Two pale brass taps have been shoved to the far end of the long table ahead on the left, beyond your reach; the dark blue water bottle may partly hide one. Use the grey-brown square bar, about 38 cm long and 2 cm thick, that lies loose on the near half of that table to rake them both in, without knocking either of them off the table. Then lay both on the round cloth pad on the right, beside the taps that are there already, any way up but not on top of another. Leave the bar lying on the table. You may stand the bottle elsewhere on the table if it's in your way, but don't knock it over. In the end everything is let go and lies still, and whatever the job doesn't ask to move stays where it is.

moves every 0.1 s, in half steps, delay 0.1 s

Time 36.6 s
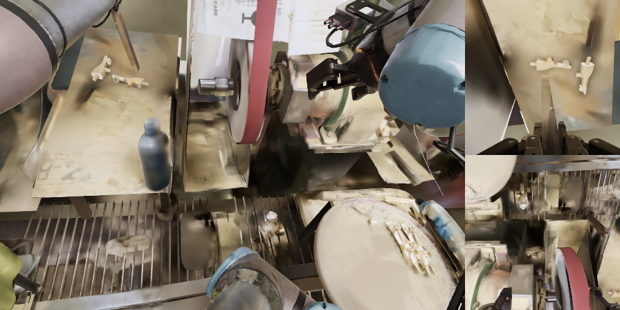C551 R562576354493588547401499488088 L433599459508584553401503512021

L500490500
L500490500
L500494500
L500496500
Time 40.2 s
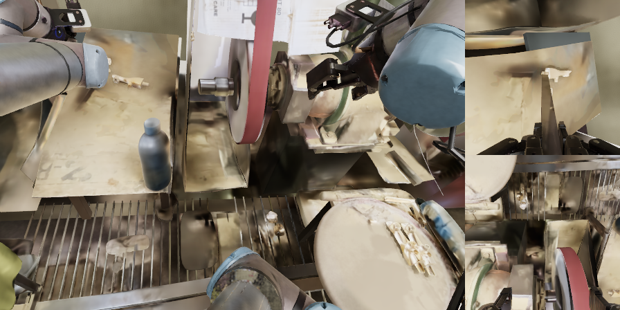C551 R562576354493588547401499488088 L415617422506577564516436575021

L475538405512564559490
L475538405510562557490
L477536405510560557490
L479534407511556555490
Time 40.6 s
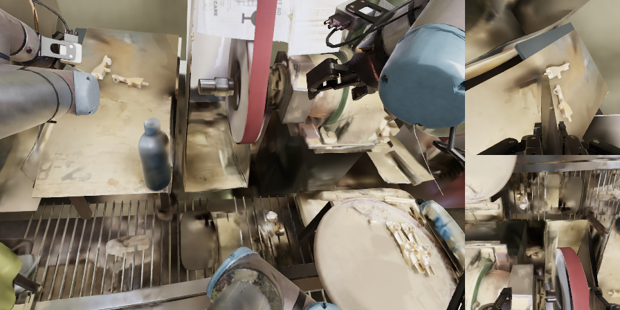C551 R562576354493588547401499488088 L412621410505575566551441563021

L481532412509554553490
L482532414509550549490
L484530420507548547490
L485528424508544545490
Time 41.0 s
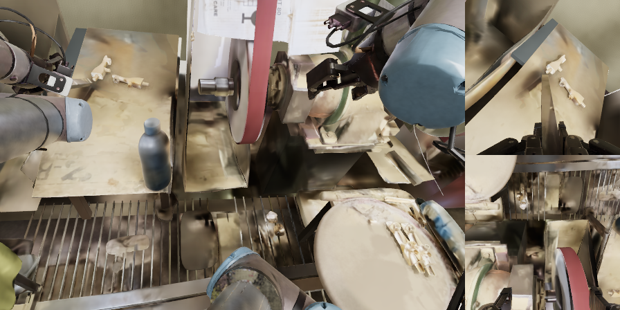C551 R562576354493588547401499488088 L410625400504573568575453546021

L487524428506540541490
L488522435506536537490
L492520441505532533490
L493518449505528529490
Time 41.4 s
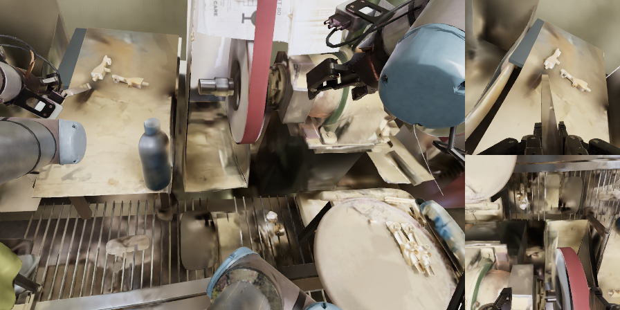C551 R562576354493588547401499488088 L408628391503572570589466531021

L494514457504524524490
L495512467504518520490
L496508476503512514490
L498506484501508508490
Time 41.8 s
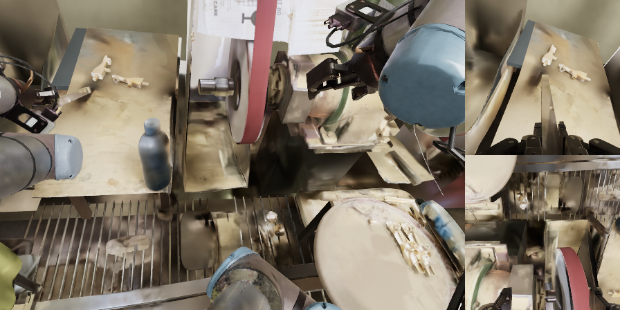C551 R562576354493588547401499488088 L408629386503571570595475521021

L497504490499504506490
L499504494
L498504496
L498504498
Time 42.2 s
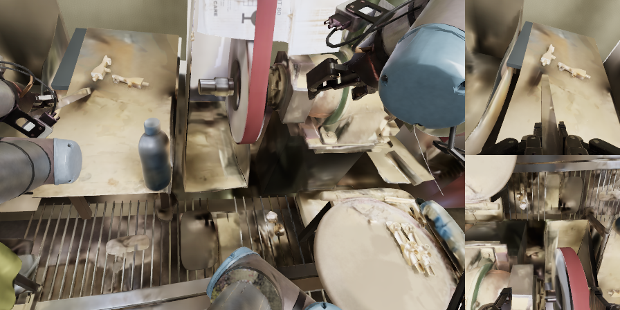C551 R562576354493588547401499488088 L407629385503571571596478518021

L500504498
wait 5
R490494497 L500510500502502502490
R480488494 L500522498504504504490
R471482491 L500534498505508507490
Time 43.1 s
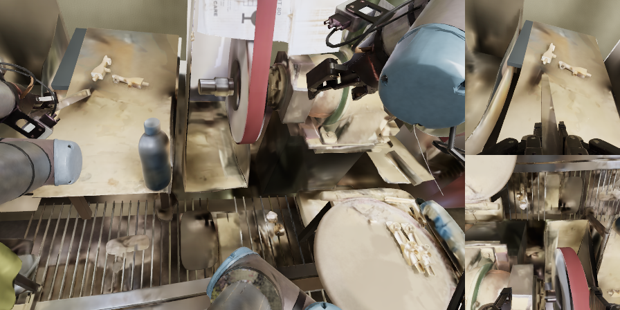C551 R561576354493588547401499488088 L407631384502571570596479518021

R465476488 L500540496505508509490
R461474488 L500544496505510509490
R459474488 L498546496505510511490
R459474488 L498548496505510511490
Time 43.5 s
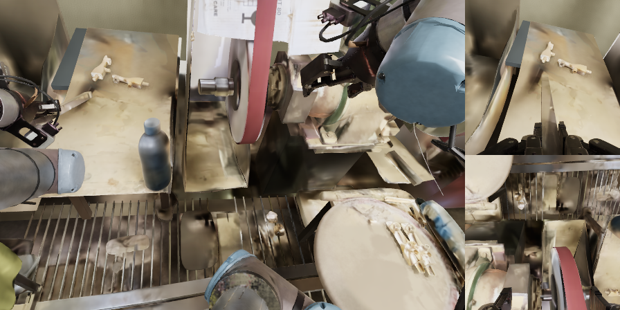C551 R558574353493588547401499488088 L408635384502570572597482515021

R459474488500498498500 L499548494507510511490
R459474488 L501548494507510511490
R459474488 L501548494507510511490
R459472488 L501546494505510511490
